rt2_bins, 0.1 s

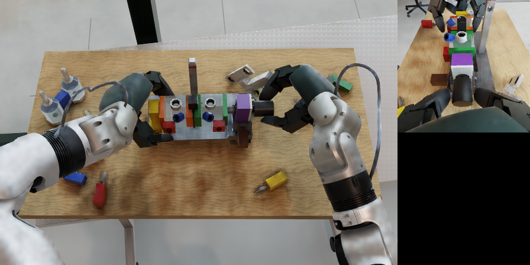R 379 -85 162, -1 82 -58, 100 1 0, 31, tips -27 58 124, -25 96 121, -53 37 50. L 366 73 160, -1 -71 -70, 100 -1 0, 62, tips 24 43 121, 25 115 119, 49 35 46. Camera 1 3 803, 46 3 -89, 1 -100 -3

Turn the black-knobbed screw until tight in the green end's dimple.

0 128 126 132 127 128 128 136 128 127 128 128 128 128 128 128 128 127 132 131 129 129 128 38 128 127 128 128 129 128 128 128 128
